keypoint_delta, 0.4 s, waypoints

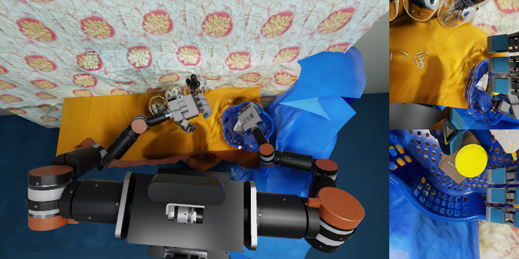R 342 1169 404, 64 76 -10, -19 2 -98, 60, tips -99 -57 141, -114 -132 143, -87 -149 140, -59 -164 137. L 12 979 359, 11 99 2, 60 -8 80, 58, tips -101 58 140, -110 133 142, -81 146 139, -51 156 134. Camera 1238, 0 95 31, 100 0 0

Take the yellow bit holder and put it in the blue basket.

R498474500500500505498500497t500500500i499499500m499499500r499499500 L500500500503500504497500496t500501500i500500500m500500500r500500500
